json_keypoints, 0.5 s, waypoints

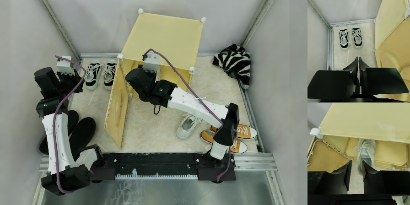R 319 48 324, 94 6 -34, -1 -98 -19, 27. L 303 336 327, 92 -15 -36, -15 -99 1, 0. Camera -172 -5 945, 49 2 -87, 0 -100 -2
{"right": {"points": [206.5, 40.4, 364.8, 319.2, 70.9, 328.3, 318.9, 24.6, 319.2]}, "left": {"points": [192.3, 354.0, 369.9, 301.3, 326.4, 326.7, 304.4, 346.1, 326.5]}}

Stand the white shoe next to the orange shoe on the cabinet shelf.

{"right": {"points": [135.3, 46.4, 312.7, 256.9, 91.8, 309.8, 252.8, -7.1, 298.4]}, "left": {"points": [192.3, 353.9, 369.7, 301.2, 326.2, 326.5, 304.4, 346.0, 326.3]}}
